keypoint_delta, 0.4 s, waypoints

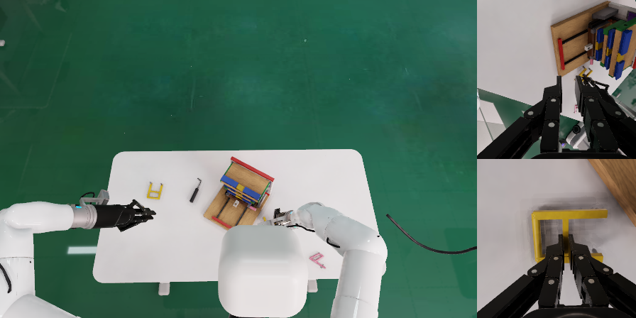R 172 1373 422, -17 96 22, -28 -27 92, 6. L -288 1100 368, 54 79 29, 51 -58 63, 15. Camera 1393, 1 88 47, 100 -1 0

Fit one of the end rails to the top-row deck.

R503469501498498507502501496 L500500500502497503498503497
